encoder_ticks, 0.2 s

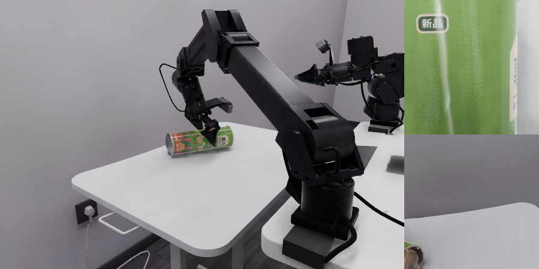R joints 18 3 0 -5 9 11, 240 -258 214, 97 14 -20, 10 -98 -17, 88. L joints -31 153 133 -59 20 89, 436 -31 44, -7 -38 -92, -86 49 -14, 88. Camera -77 667 326, 58 -76 -30, -80 -60 0
2248,2077,2044,1988,2153,2176,88,1697,3786,3558,1382,2271,3058,88

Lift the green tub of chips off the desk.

2248,2077,2044,1988,2153,2176,88,1695,3804,3561,1408,2255,3047,85
